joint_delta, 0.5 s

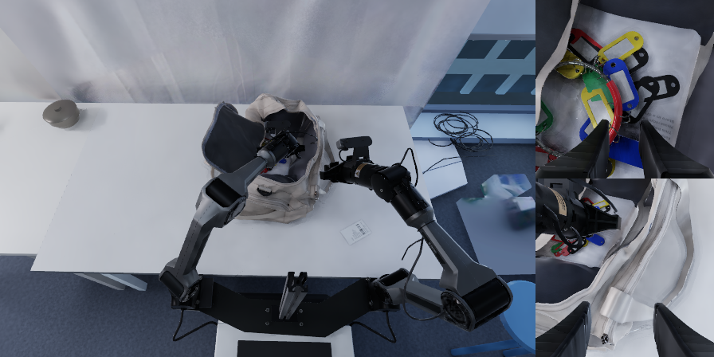R joints 27 68 -62 4 46 12, 292 -138 258, 60 32 -73, 28 -94 -18, 43. L joints -40 127 -111 22 58 -52, 462 18 96, 48 6 -87, 8 -100 -3, 21. Camera -148 43 945, 51 1 -86, 1 -100 -1

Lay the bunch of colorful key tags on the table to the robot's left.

R500500500500500500499 L509507505498478503501
